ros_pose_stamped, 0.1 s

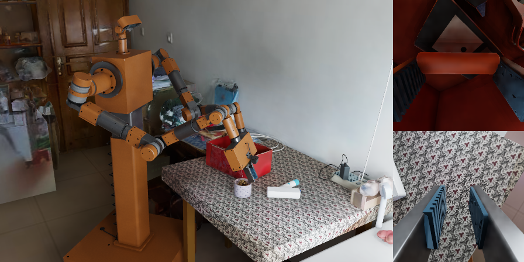R 720 -295 175, 43 4 -90, -13 -99 -10, 21. L 611 126 57, 23 11 -97, -43 90 0, 65. Camera 995 -1672 873, -33 88 -34, 94 35 0
right_pose: {position: {x: 0.7196, y: -0.2950, z: 0.1754}, orientation: {x: -0.973, y: 0.075, z: -0.217, w: 0.035}}
right_gripper: {position: 0.0210}
left_pose: {position: {x: 0.6106, y: 0.1262, z: 0.0568}, orientation: {x: -0.217, y: 0.967, z: 0.030, w: 0.128}}
left_gripper: {position: 0.0645}

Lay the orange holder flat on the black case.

right_pose: {position: {x: 0.7217, y: -0.2963, z: 0.1793}, orientation: {x: -0.974, y: 0.076, z: -0.212, w: 0.036}}
right_gripper: {position: 0.0212}
left_pose: {position: {x: 0.6111, y: 0.1268, z: 0.0501}, orientation: {x: -0.216, y: 0.967, z: 0.031, w: 0.130}}
left_gripper: {position: 0.0578}
